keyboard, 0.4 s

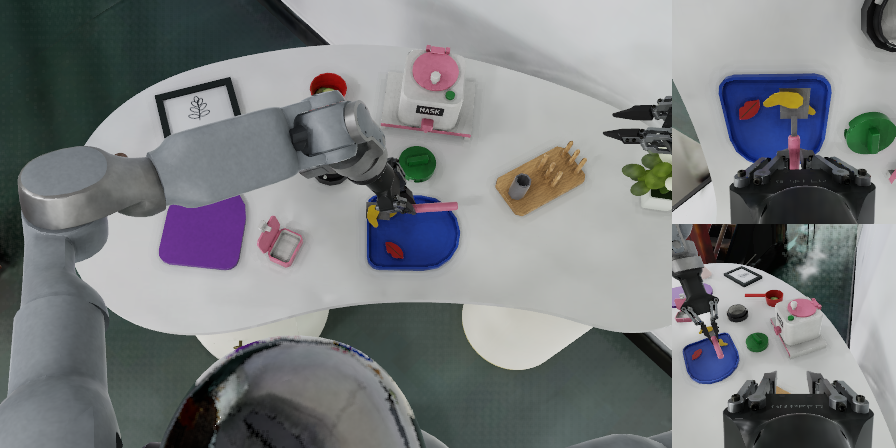R 426 901 545, -66 64 40, 51 0 86, 35. L 132 1084 486, 48 88 -2, 2 0 100, 14. Camera 1143, 0 92 39, 100 0 0

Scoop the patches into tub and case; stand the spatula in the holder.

L> a8 r9 w40 x14
